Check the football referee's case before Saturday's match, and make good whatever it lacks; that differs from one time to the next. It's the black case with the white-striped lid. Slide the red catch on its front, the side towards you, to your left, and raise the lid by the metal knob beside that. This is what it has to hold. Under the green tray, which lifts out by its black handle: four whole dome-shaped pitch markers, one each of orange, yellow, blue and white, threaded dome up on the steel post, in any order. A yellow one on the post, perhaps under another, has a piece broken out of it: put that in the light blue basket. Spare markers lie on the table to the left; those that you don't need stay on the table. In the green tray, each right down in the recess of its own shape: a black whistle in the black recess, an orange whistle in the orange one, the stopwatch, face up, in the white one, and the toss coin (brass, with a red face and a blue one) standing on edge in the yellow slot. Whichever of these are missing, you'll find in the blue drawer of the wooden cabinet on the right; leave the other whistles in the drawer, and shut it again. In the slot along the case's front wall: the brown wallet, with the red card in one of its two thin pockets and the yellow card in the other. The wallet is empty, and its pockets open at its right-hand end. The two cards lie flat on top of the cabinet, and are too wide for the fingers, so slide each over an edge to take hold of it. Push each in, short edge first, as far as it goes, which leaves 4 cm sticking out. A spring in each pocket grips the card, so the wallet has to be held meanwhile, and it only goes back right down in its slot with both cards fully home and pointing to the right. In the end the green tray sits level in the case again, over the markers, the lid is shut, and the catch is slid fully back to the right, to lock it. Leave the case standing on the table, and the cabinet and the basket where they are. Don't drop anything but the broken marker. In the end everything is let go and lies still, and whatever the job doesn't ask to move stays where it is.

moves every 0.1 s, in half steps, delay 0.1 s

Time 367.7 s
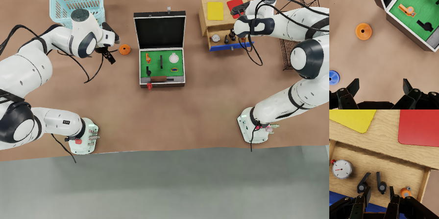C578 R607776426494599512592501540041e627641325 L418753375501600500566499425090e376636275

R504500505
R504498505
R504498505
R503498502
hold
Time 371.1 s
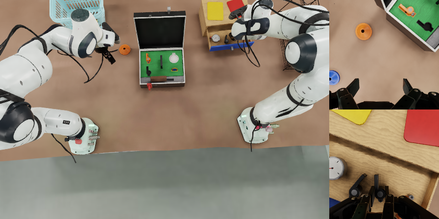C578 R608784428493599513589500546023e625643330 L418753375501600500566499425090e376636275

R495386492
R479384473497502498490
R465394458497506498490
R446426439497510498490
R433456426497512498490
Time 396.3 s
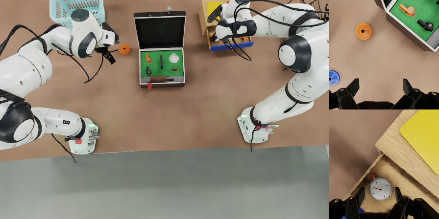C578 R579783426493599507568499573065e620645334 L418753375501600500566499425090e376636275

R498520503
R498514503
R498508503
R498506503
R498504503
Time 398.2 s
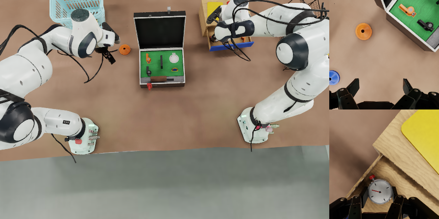C578 R579785427492599508568499573052e619646336 L418753375501600500566499425090e376636275

R500390488498502499490
R489386465497512501490
R478394444497522501490
R464426422496530500490
R457456406497536498490
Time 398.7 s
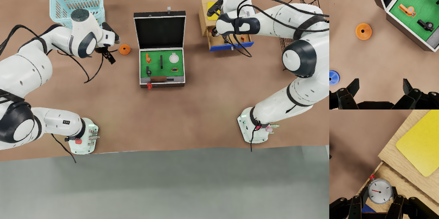C578 R575770427492599509572500570052e621643328 L418753375501600500566499425090e376636275

R456478396497540498490
R459488395498542496490
R462488397498542496490
R463486403499542497490
R464484405501544498490
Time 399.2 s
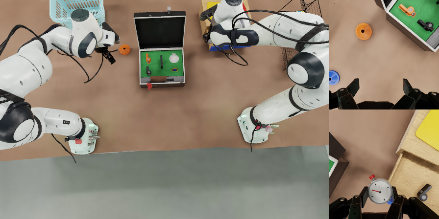C578 R564767412494599508586501552052e621640319 L418753375501600500566499425090e376636275

R466484406502544497490
R466484406502544497490
R465486408502544497490
R464486410500544496490
R465486411500544496490
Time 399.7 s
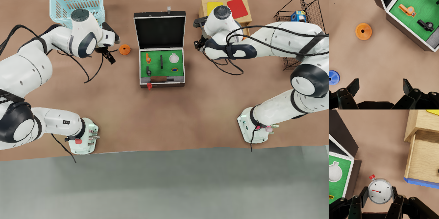C578 R552766397495599510596502528052e620638313 L418753375501600500566499425090e376636275

R459488421500546496490
R453490431500548496490
R444494449500550496490
R434498467500552496490
R423504488499550495490
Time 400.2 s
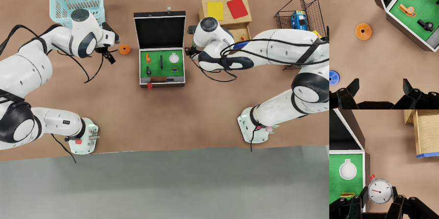C578 R541765384498599511600502501052e619638311 L418753375501600500566499425090e376636275

R415512504498550496490
R413518520496548495490
R411522530496546495490
R411526535496544495490
R410528536496542495490
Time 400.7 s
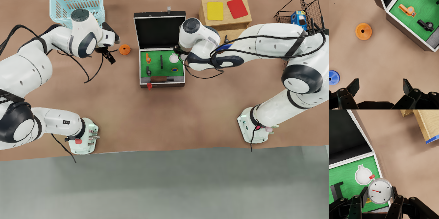C578 R525765385501599512596502473052e612642319 L418753375501600500566499425090e376636275

R423544537496536495490
R440554536497530493490
R462552531497522493490
R483552525499514495490
R496546518499508495490
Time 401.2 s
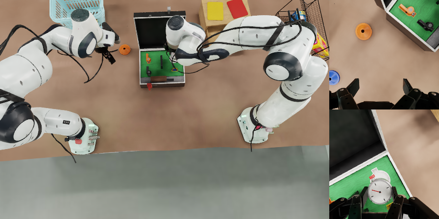C578 R512773391502600509590502456052e602650332 L418753375501600500566499425090e376636275

R502538513501506494490
R501532510502504497490
R500524507
R500520504
R500520504
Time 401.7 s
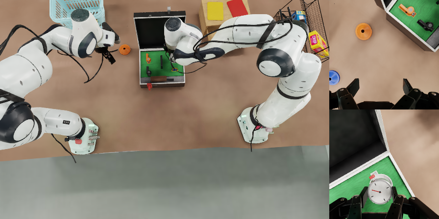C578 R512779392504600508589500454052e599653336 L418753375501600500566499425090e376636275

R500520504
R500522504
R500522504
R501518503
R501512503
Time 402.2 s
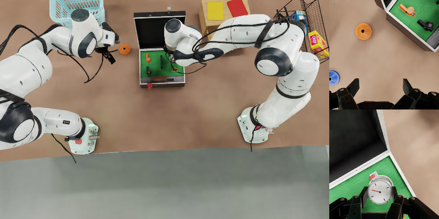C578 R512782392504600508589500454052e598654337 L418753375501600500566499425090e376636275

R501506503
R502502504
R501502505
hold
hold
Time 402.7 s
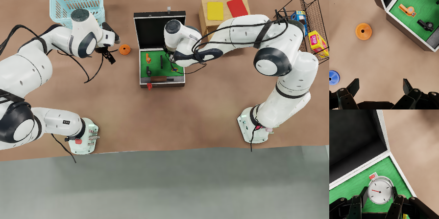C578 R512784393504600509589500454052e598655337 L418753375501600500566499425090e376636275

hold
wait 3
R502504497
R502508492499498497490
R502512492
R501516494
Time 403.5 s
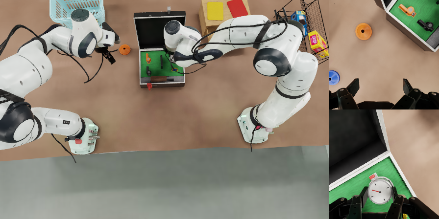C578 R512784393505599509589500454052e597655337 L418753375501600500566499425090e376636275

R501512498
R499508502
R495504504
R491502506
R491502506
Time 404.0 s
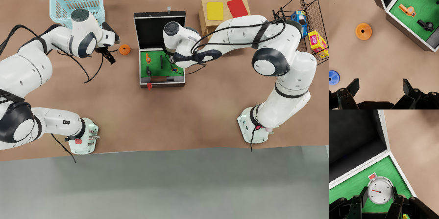C578 R512786393506599509589499454052e596656338 L418753375501600500566499425090e376636275

R491502506
R492504505
R491504506
R495508504
R499510502
R497510501
R499510502
R499510502
R499510502
R499510502
R499510502
R499510502
R499510502
R499510502
R499510502
R499510502
R499510502
R499510502
R499506502
R500500500
R500496500
R500490500
R500490500
R500490500
R501492498
R504494498
R505496496
R506498494
R507498493
R509500489
R512500488
R513500487
R513502487
R513504487
R511506490
R507508493
R507508493
R507508493
R507508493
R507508493
R507508493
R506508494
R504502498
hold
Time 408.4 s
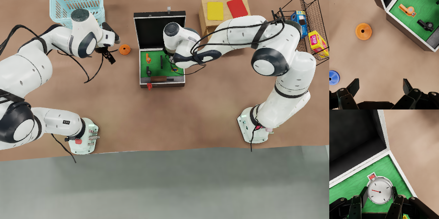C578 R512787392506599509589499454052e596656338 L418753375501600500566499425090e376636275

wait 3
R504498498
R504498498
R504498498
R504498498
R504498498
R500500500
R499500502
hold
hold
R499500502500500500514
R499500502500500500514
R499500502500500500514
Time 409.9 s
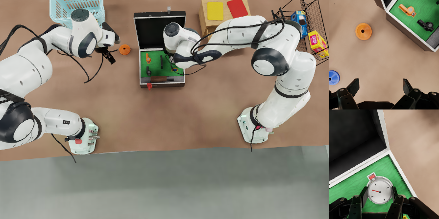C578 R512787392506599509589499454055e596656338 L418753375501600500566499425090e376636275

R498500503500500500507
R497498505
R497498505
R497498505
R495498504
R496498502
R496498502
hold
R497482501
R498464499
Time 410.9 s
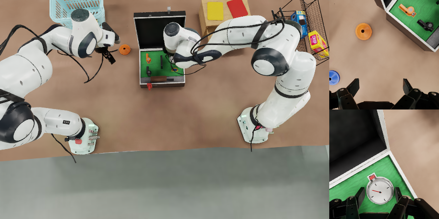C578 R512787392505599509589499454065e596656337 L418753375501600500566499425090e376636275

R502432489504492498500
R505406477505486496500
R524400465507480493500
R542404455508476491500
R571430452508476491500
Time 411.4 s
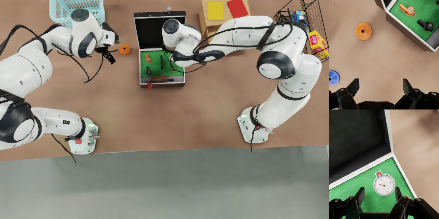C578 R511774392505599514591501459065e599651332 L418753375501600500566499425090e376636275

R595454452508476491500
R611474456510476492500
R617482459509476494500
R615486465511476497500
R614484467511476497500
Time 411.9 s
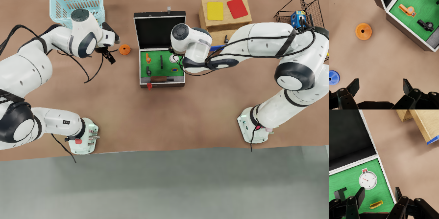C578 R524766386507598520596499471065e609643320 L418753375501600500566499425090e376636275

R613486473513476498500
R614488478513476498500
R614494490512476500460
R614500497512478500460
R612506508512478500460
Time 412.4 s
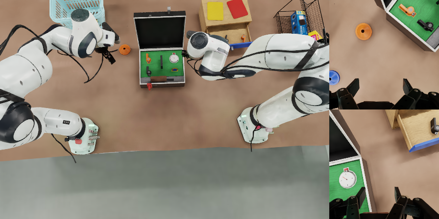C578 R541765382506596526598499483057e619638307 L418753375501600500566499425090e376636275

R609508513512480500460
R604512517512480500460
R602512520509480501467
R601514522509480501476
R599514523509480501485
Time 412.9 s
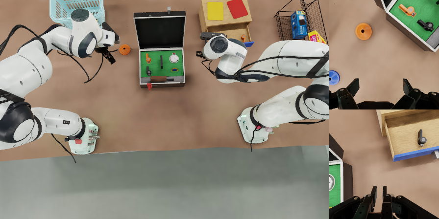C578 R559767386503595532600499492011e627636299 L418753375501600500566499425090e376636275

R599514523511480502494
R597514522511480502500
R597514522510482499500
R597514522510482499500
R594516522509482501500
